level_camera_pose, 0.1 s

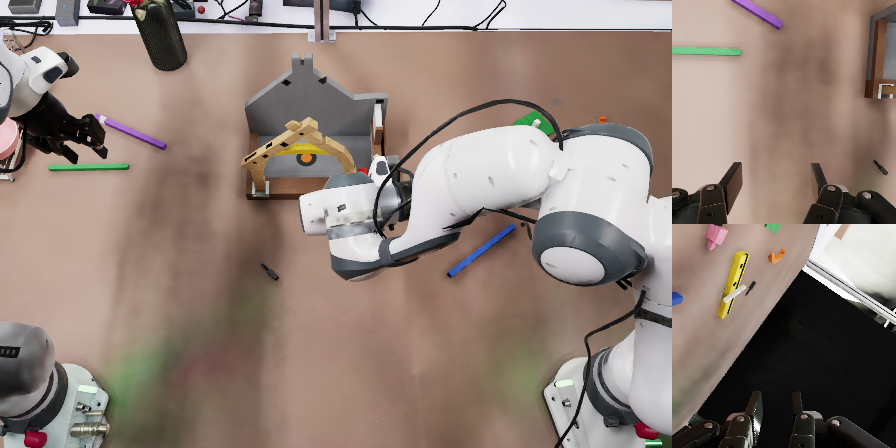R 286 929 544, 97 9 23, -6 -80 59, 28. L -463 886 591, 24 97 1, 97 -24 3, 60. Camera 1147, 1 89 45, 100 -1 0
R571732386597509523494420559028 L384721398524597501597476503060

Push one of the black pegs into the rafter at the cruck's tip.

R572733387597511523496418558027 L384721398524597501597476502060
